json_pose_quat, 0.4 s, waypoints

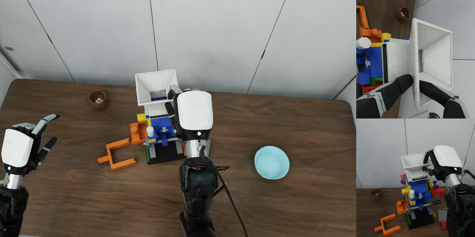R 477 -1 344, 60 40 -69, 71 14 69, 4, tips 2 143 176, -5 163 172, -16 123 108, -30 128 112, -51 130 118. L 406 320 247, 66 -46 -59, 54 -27 80, 70, tips 53 116 170, 49 206 163, 39 129 100, 54 131 101, 76 130 103. Camera 102 -56 1005, 44 4 -90, 8 -100 0
{"right": {"position": [0.477, -0.001, 0.344], "rotation": [0.137, 0.543, 0.742, 0.368], "gripper": 0.004, "thumb": [0.002, 0.143, 0.176], "index": [-0.005, 0.163, 0.172], "middle": [-0.016, 0.123, 0.108], "ring": [-0.030, 0.128, 0.112], "little": [-0.051, 0.130, 0.118]}, "left": {"position": [0.406, 0.320, 0.247], "rotation": [0.410, 0.772, 0.447, 0.189], "gripper": 0.070, "thumb": [0.053, 0.116, 0.170], "index": [0.049, 0.206, 0.163], "middle": [0.039, 0.129, 0.100], "ring": [0.054, 0.131, 0.101], "little": [0.076, 0.130, 0.103]}}

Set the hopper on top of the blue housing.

{"right": {"position": [0.477, -0.001, 0.335], "rotation": [0.131, 0.543, 0.746, 0.363], "gripper": 0.000, "thumb": [0.002, 0.143, 0.177]}, "left": {"position": [0.407, 0.319, 0.247], "rotation": [0.410, 0.773, 0.446, 0.189], "gripper": 0.074, "thumb": [0.053, 0.117, 0.170]}}
